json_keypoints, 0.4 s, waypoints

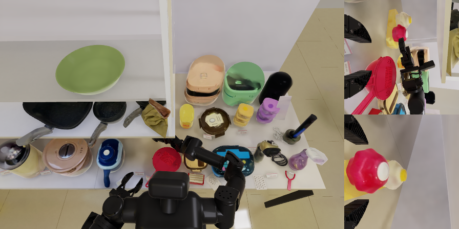R 568 115 108, 71 65 -27, 68 -74 0, 105. L 212 205 139, 85 -47 -25, -48 -88 0, 59. Camera -126 -30 1321, 55 2 -83, 2 -100 -2
{"right": {"points": [483.1, 36.7, 141.1, 525.8, 160.7, 108.0, 610.3, 68.8, 108.2]}, "left": {"points": [110.2, 261.2, 168.3, 193.3, 170.6, 139.0, 231.2, 239.9, 138.8]}}

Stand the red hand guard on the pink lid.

{"right": {"points": [501.1, 69.0, 113.0, 553.0, 188.9, 77.9, 630.1, 90.3, 77.9]}, "left": {"points": [110.2, 261.1, 168.2, 192.9, 169.9, 138.9, 231.6, 240.4, 138.8]}}
